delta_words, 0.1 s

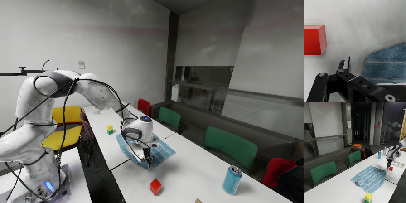R -33 612 522, -1 100 3, -68 -3 73, 88. Camera 708, 1 31 95, 100 -3 0

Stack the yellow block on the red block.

R left 47 up 15 away 28 tipnear 1 cw 1 tipright 1
